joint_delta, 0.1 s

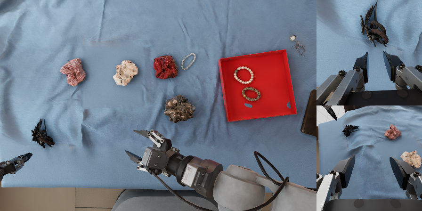R joints 12 43 -80 114 68 -9 4, 392 95 247, 28 78 -56, 94 -34 -1, 60. L joints 39 4 35 -103 -119 28 -16, 325 475 118, 23 -10 -97, 30 -94 16, 24. Camera 459 -1 855, 5 4 -100, 1 -100 -4

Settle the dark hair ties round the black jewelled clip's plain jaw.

R500500500500500500500499 L534461542443507292391493
